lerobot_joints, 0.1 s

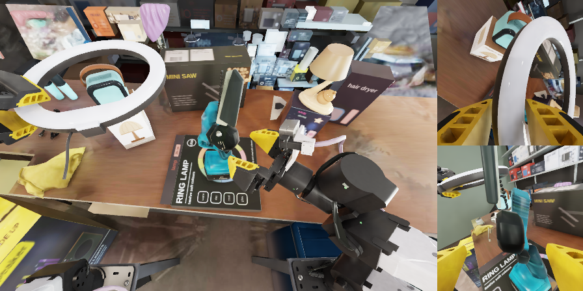R joints 35 56 22 34 -18 13, 249 -73 251, 60 80 2, 78 -58 -23, 94. L joints 6 64 89 -69 15 -51, 275 295 349, 72 -18 -67, 48 -56 67, 36. Camera 63 -7 548, 54 -2 -84, -2 -100 1
{"right_j1.pos": 35.1, "right_j2.pos": 55.6, "right_j3.pos": 22.0, "right_j4.pos": 34.4, "right_j5.pos": -17.5, "right_j6.pos": 13.3, "right_grip.pos": 100, "left_j1.pos": 5.8, "left_j2.pos": 64.3, "left_j3.pos": 89.3, "left_j4.pos": -68.8, "left_j5.pos": 14.8, "left_j6.pos": -50.9, "left_grip.pos": 39}

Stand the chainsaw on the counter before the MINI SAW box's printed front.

{"right_j1.pos": 37.6, "right_j2.pos": 65.7, "right_j3.pos": 27.8, "right_j4.pos": 38.5, "right_j5.pos": -14.6, "right_j6.pos": 13.4, "right_grip.pos": 100, "left_j1.pos": 5.8, "left_j2.pos": 64.3, "left_j3.pos": 89.3, "left_j4.pos": -68.8, "left_j5.pos": 14.8, "left_j6.pos": -50.9, "left_grip.pos": 0}
